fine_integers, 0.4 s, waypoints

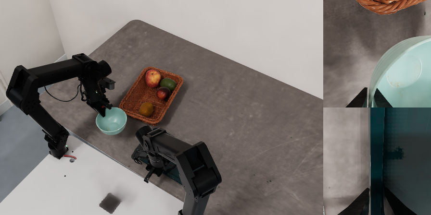R 144 -85 30, 16 0 -99, 99 -1 16, 13. L 193 227 96, -6 -26 -96, -18 -95 27, 5. Camera -364 -411 1154, 53 34 -78, 54 -84 0
14388,-8453,2973,21400,21284,1717,1320,19300,22739,9555,28601,-2681,-460,451

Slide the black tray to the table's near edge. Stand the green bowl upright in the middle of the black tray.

12116,-3894,2803,21603,21014,1634,0,19212,23112,9588,28574,-2817,-556,0
